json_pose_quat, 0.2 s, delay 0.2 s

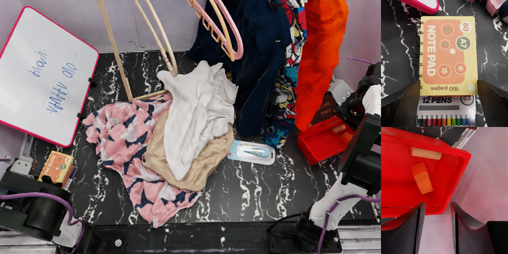R 334 -515 98, 30 -15 -94, 63 -71 31, 35. L 175 449 63, 85 -25 -47, -28 -96 1, 75. Camera -173 8 957, 51 0 -86, -2 -100 -1
{"right": {"position": [0.334, -0.515, 0.098], "rotation": [0.125, 0.917, 0.362, 0.114], "gripper": 0.035}, "left": {"position": [0.175, 0.449, 0.063], "rotation": [0.079, 0.848, -0.119, 0.511], "gripper": 0.075}}

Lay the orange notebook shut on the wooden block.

{"right": {"position": [0.332, -0.514, 0.098], "rotation": [0.122, 0.918, 0.361, 0.110], "gripper": 0.034}, "left": {"gripper": 0.062}}
